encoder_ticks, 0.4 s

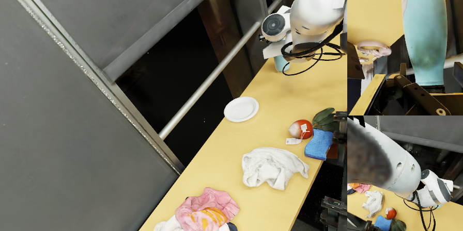R joints -10 89 -53 -64 -3 178 76, 657 -604 214, 27 -80 -54, 95 31 1, 69. Camera 310 365 743, 69 -44 -58, -72 -52 -46
1933,3061,1442,1322,2017,4072,2916,69

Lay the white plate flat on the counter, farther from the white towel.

2093,2953,1414,1052,2013,4147,2915,71
